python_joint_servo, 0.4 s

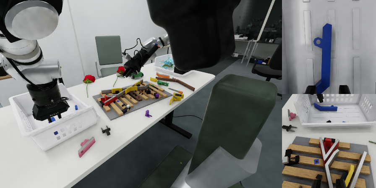R joints -58 -41 69 -70 40 -35 -15, 338 21 153, 0 88 -48, 100 2 3, 20. L joints -18 72 -36 -84 63 34 72, 294 458 82, 27 1 -96, 1 -100 0, 30. Camera -295 509 447, 62 -62 -48, -70 -71 0
right.servo_j([-1.018, -0.707, 1.211, -1.216, 0.701, -0.616, -0.262])
right.gripper.move(0.020)
left.servo_j([-0.309, 1.249, -0.630, -1.461, 1.101, 0.596, 1.250])
left.gripper.move(0.030)

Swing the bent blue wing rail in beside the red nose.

left.servo_j([-0.323, 1.243, -0.645, -1.423, 1.150, 0.579, 1.335])
left.gripper.move(0.031)
